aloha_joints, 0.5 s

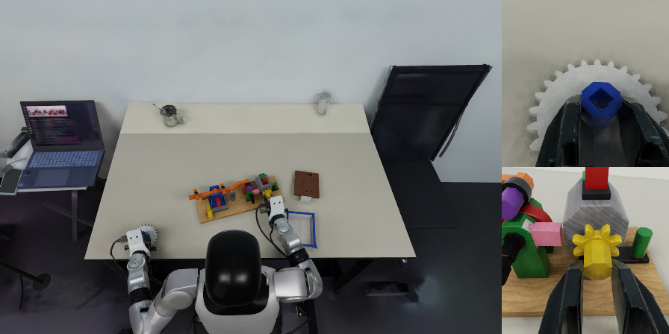R joints -19 -26 19 -4 33 20 -11, 375 -112 63, 93 25 -28, 26 -97 0, 18. L joints 18 33 25 -9 -37 24 -8, 236 353 19, 85 18 -50, 21 -98 0, 24. Camera -180 -18 1068, 57 -2 -82, 0 -100 2
[0.322, 0.582, 0.440, -0.151, -0.640, 0.421, -0.136, 0.30, -0.325, -0.457, 0.332, -0.061, 0.577, 0.352, -0.200, 0.22]

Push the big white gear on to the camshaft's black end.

[0.325, 0.583, 0.440, -0.151, -0.642, 0.428, -0.135, 0.00, -0.335, -0.456, 0.336, -0.046, 0.573, 0.344, -0.194, 0.00]
